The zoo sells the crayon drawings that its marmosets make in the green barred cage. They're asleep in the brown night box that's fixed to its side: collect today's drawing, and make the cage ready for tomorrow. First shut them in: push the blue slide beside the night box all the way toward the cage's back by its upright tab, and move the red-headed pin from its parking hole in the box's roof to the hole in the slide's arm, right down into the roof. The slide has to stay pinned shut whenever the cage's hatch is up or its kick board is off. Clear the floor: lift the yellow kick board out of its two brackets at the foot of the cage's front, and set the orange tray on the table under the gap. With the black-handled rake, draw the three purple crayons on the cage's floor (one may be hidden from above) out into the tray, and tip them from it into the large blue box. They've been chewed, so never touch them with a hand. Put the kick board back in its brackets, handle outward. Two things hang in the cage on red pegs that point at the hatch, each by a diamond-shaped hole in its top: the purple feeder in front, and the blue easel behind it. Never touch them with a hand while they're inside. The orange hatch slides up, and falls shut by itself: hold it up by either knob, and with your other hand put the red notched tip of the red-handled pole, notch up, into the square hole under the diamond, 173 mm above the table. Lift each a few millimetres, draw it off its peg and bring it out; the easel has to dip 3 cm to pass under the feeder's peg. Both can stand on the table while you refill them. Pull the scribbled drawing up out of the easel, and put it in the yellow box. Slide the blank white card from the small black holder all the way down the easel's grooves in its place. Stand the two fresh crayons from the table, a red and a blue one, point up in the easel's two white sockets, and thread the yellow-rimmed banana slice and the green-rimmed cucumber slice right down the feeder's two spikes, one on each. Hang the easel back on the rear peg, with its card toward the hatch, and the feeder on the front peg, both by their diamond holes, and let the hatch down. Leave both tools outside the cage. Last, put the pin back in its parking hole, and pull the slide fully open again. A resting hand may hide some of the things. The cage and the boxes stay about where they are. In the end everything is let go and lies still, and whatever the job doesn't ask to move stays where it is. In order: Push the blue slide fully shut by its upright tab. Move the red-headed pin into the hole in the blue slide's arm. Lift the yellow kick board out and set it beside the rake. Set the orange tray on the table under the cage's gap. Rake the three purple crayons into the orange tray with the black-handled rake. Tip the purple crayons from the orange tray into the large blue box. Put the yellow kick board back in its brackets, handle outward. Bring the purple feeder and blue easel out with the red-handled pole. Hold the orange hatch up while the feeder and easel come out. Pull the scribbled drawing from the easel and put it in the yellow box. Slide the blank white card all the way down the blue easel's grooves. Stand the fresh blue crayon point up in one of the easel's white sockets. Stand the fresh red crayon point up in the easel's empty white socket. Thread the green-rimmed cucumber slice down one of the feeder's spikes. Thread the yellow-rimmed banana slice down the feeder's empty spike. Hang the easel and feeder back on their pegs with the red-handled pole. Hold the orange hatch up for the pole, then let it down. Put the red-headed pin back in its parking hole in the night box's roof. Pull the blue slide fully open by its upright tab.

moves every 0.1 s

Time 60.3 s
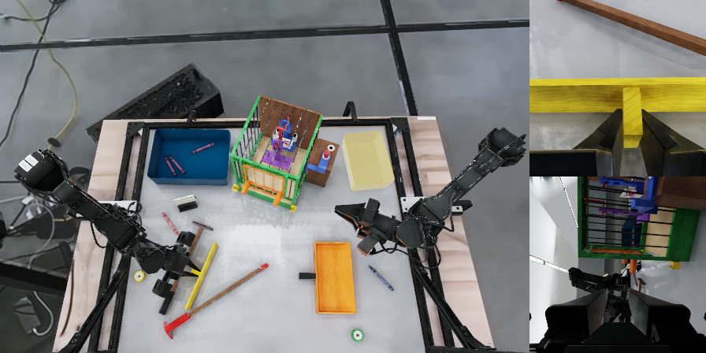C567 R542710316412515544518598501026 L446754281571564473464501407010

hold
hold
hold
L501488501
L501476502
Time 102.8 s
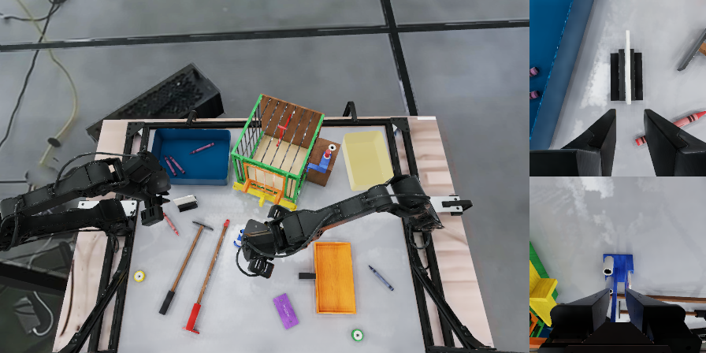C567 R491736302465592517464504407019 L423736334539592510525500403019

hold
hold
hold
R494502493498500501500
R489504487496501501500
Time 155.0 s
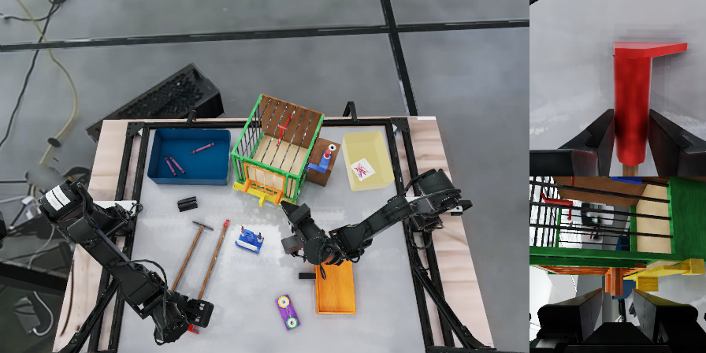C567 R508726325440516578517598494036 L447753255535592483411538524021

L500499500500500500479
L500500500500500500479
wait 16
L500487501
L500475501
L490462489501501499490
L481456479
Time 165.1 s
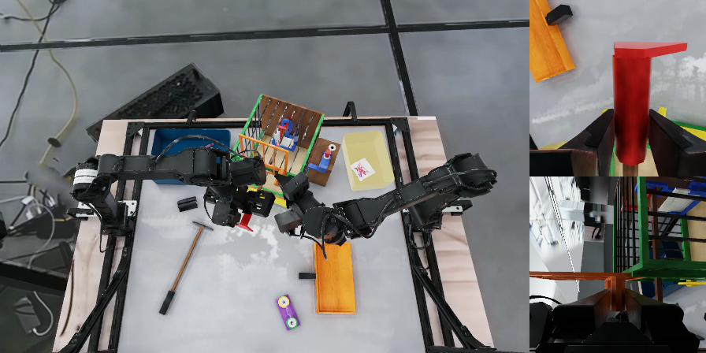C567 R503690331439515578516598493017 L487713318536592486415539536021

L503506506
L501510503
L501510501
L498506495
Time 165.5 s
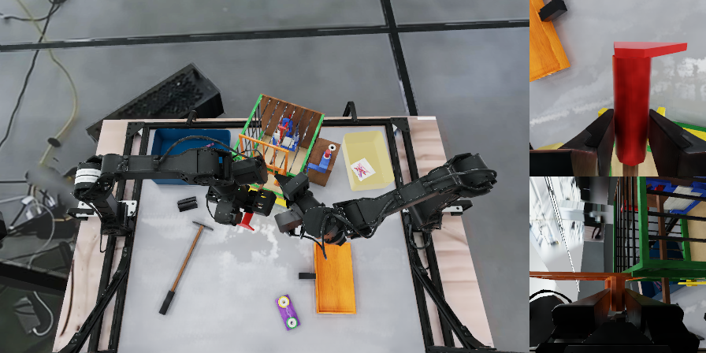C567 R503690331439515578516598493017 L488717319536592486415539536021

L496502491
L494500487
L494501487
L494500487
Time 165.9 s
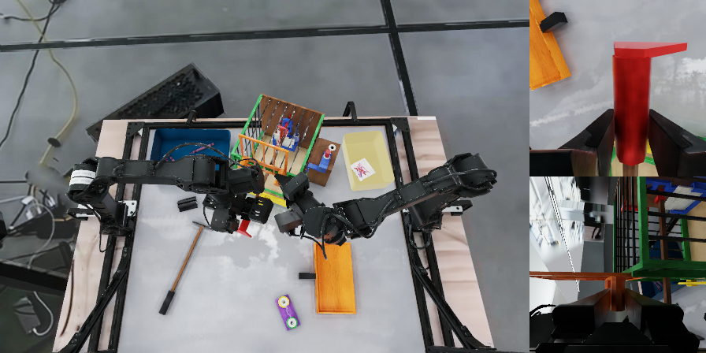C567 R503690331439515578516598493017 L486717314536592486415539537021

L494500488
L497500493
L499500498
hold
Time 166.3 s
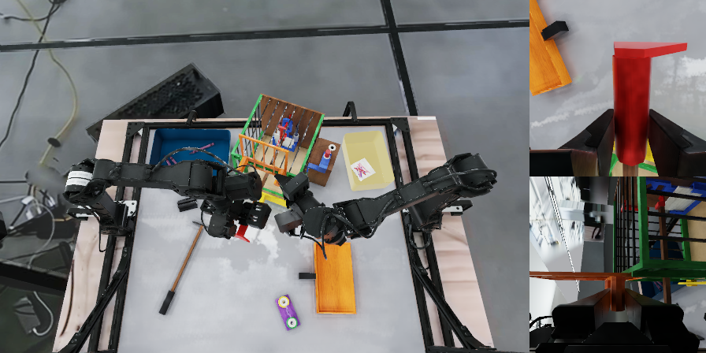C567 R503690331439515578516598493017 L485717312536592486415539537021

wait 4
L496500489
L491500478
L484500462499500500490
L479500452
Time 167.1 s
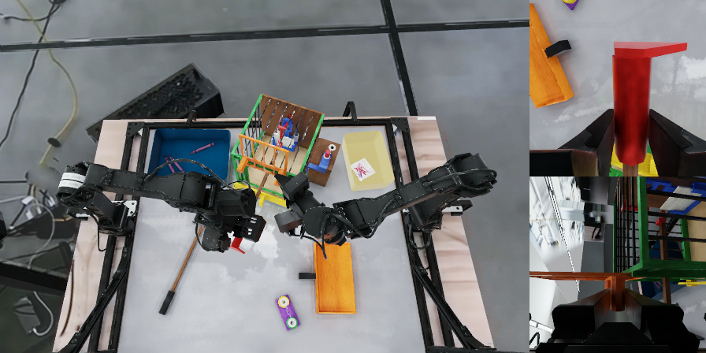C567 R503690331439515578516598493017 L481717301536592486415539537021

L477500447499500501490
L477500447
L477500447
L477500447
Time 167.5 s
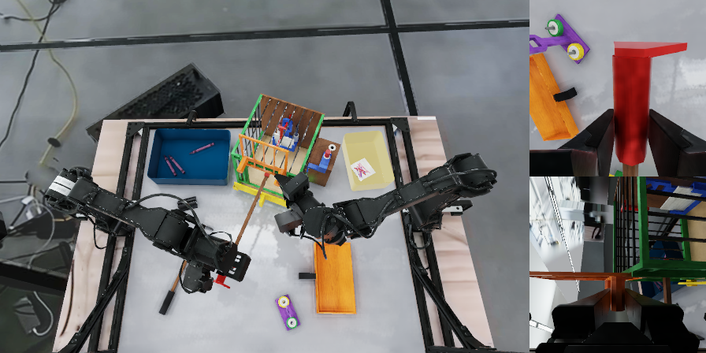C567 R503690331439515578516598493017 L472717280536592486415539537021

L474507447499506500490
L472512447499513500490
L468521450500519501490
L467522450501523500490
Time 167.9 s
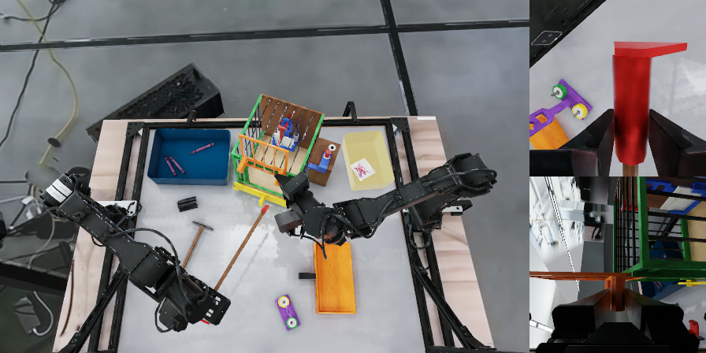C567 R503690331439515578516598493017 L462721261534592481421539548021

L466525451501524500490
L467524451500525500490
L466525451500524500490
L467524451500524500490
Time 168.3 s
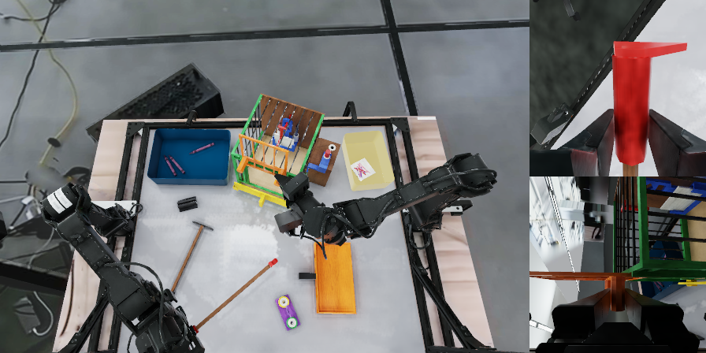C567 R503690331439515578516598493017 L448732239524592470445539574021

L468522453500523500490
L470521456500522500490
L491514475500514500490
L510507493500507500490
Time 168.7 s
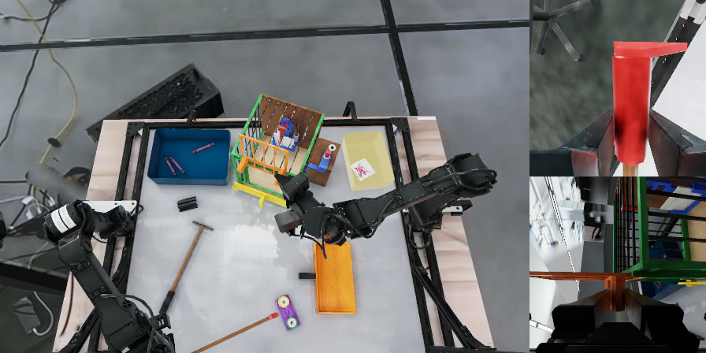C567 R503690331439515578516598493017 L440739225516592464465539585021

L513502502
L504500501
hold
hold
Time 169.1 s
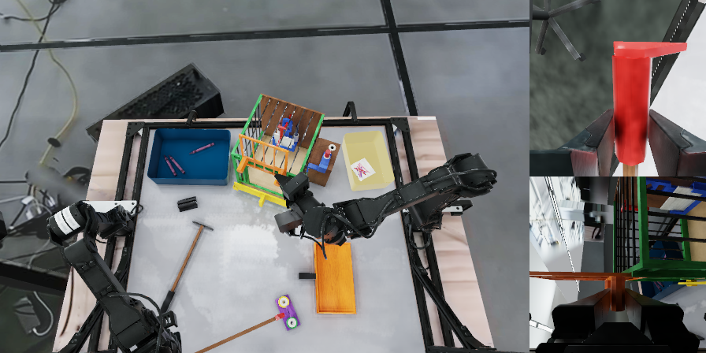C567 R503690331439515578516598493017 L443740226515592465466539586021

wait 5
L504500502
L507500503
L510500504
L510501504
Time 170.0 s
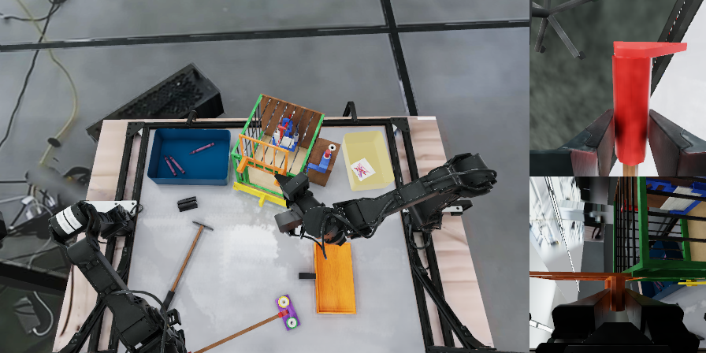C567 R503690331439515578516598493017 L445739227515592464466539586021

L510500504
L510500504
L506497502
L502494501
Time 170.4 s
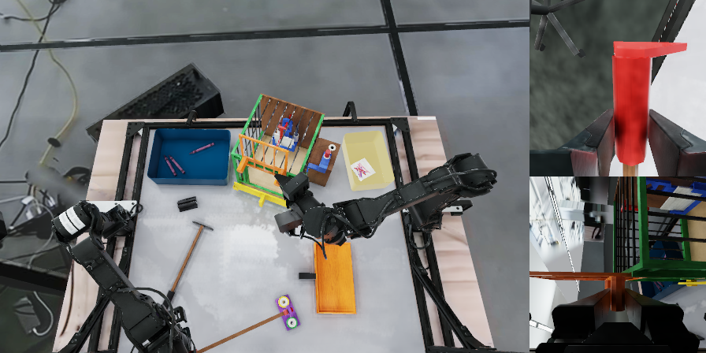C567 R503690331439515578516598493017 L448739229515592465466539586021

L500492500
L500491500
L501490500
L500491500
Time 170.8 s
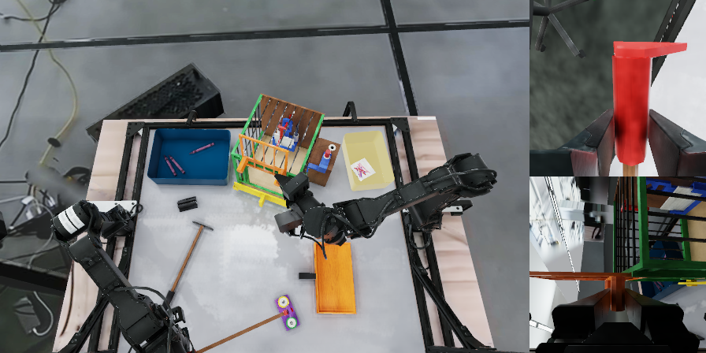C567 R503690331439515578516598493017 L448736229515592465466538586021

L501494500
L501497500
hold
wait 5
L500500500500499499490
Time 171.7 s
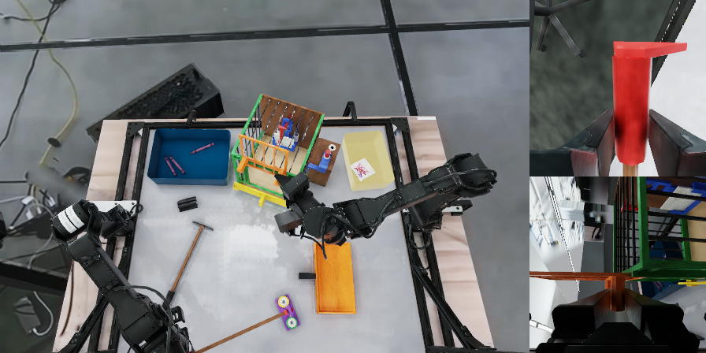C567 R503690331439515578516598493017 L448735229515592465466538586021

L501488503500496500490
L502477506500493500490
L504473508500488500490
L505477510500485500490
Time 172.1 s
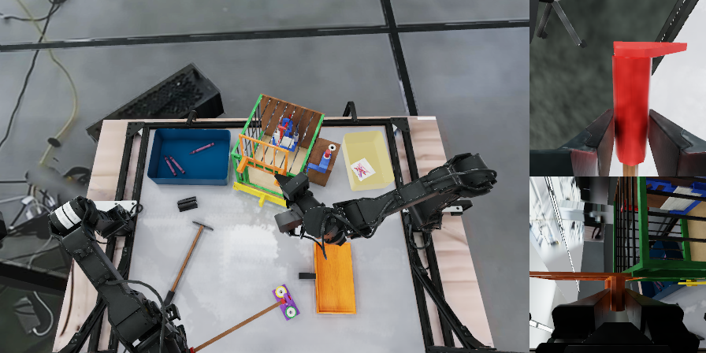C567 R503690331439515578516598493017 L449727231519592467457538581021

L507481515500481501490
L509482518500478500490
L512484521500477500490
L512484522500477500490
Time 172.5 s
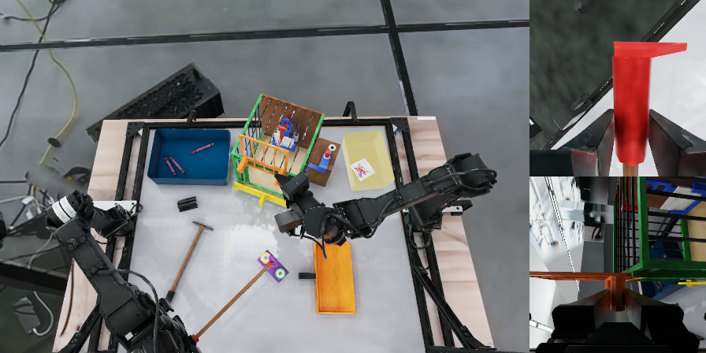C567 R503690331439515578516598493017 L452720238528592474435538565021

L514485526500478500490
L515486530500478500490
L518488535500481500490
L520490538500484500490
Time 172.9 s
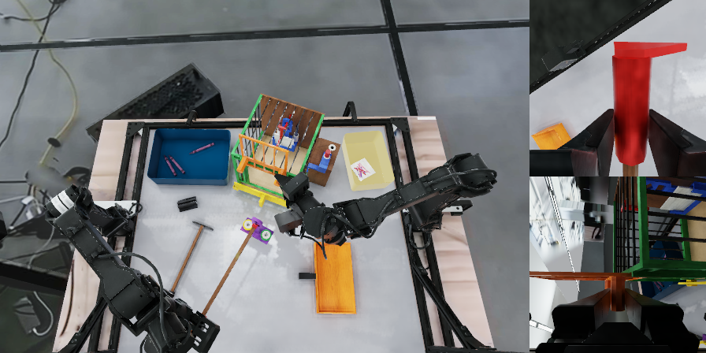C567 R503690331439515578516598493017 L458715248534592482420538547021

L521497541500488500490
L521504543500492500490
L520505545501495500490
L520503545
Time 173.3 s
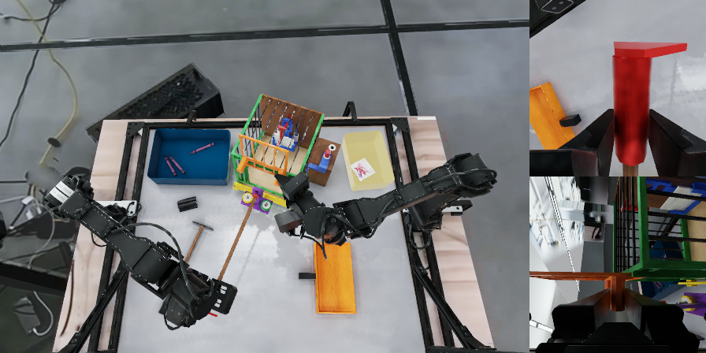C567 R503690331439515578516598493017 L467715268536592487415538536021

L519501545
L519501545
L518499542
L517497540500500499490
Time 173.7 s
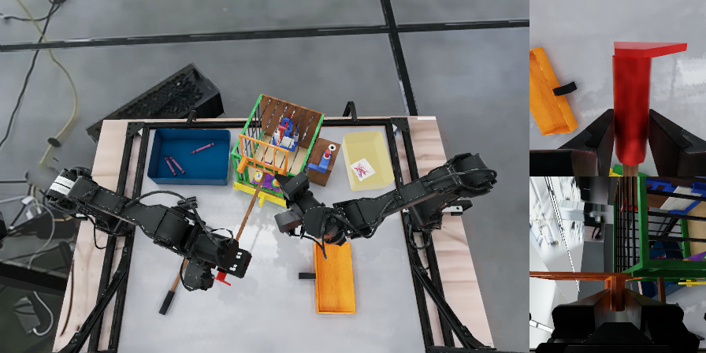C567 R503690331439515578516598493017 L474715286536592487415538535021

L514494532
L511495527
L508496517
L505500512
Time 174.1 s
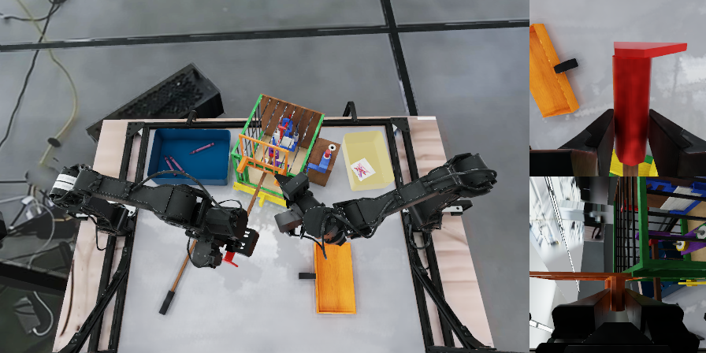C567 R503690331439515578516598493017 L478713295537592487415539535021

L502500505
hold
hold
hold
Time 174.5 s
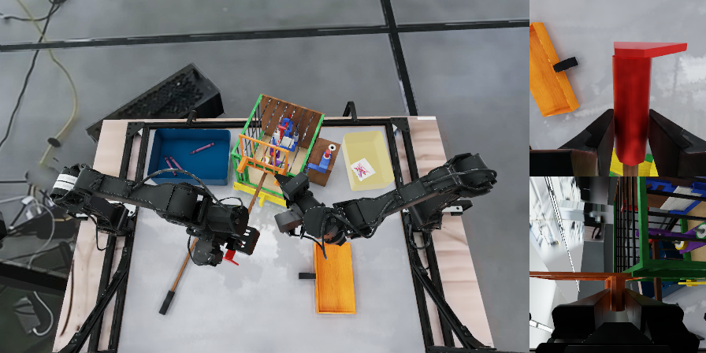C567 R503690331439515578516598493017 L478713296536592487415539536021

hold
hold
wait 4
L502501505
L504500509
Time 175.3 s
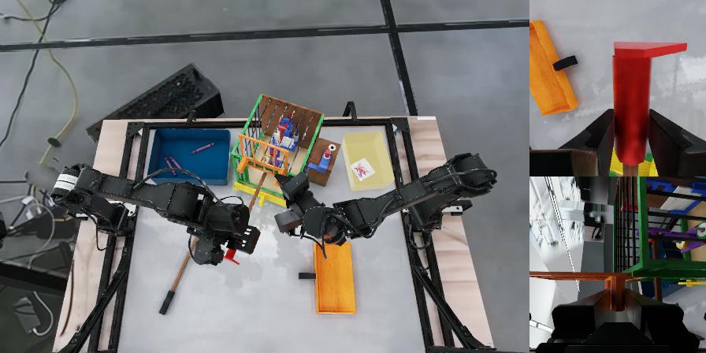C567 R503690331439515578516598493017 L479713296536592487415539535021

L504500510
L504499511
L505500511
L505500512
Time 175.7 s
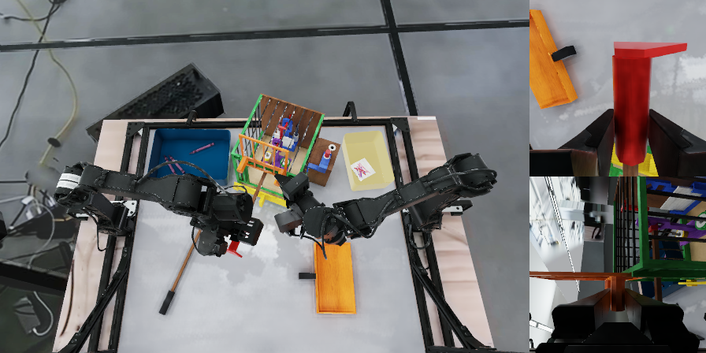C567 R503690331439515578516598493017 L481713302536592487415539535021

L503503508
L502506504
L501509501
L500510500
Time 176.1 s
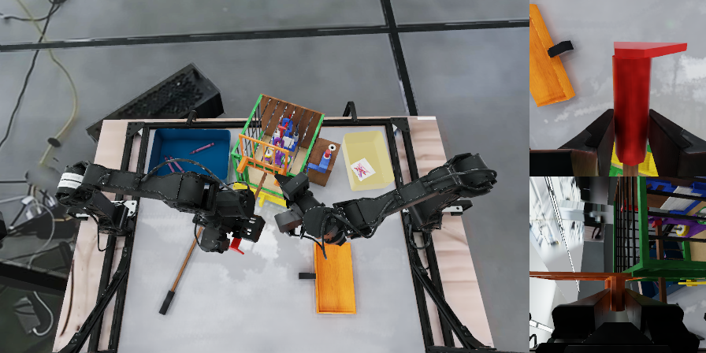C567 R503690331439515578516598493017 L481716303536592487415539535021

L498507495
L496503490
L494500487
L494500487
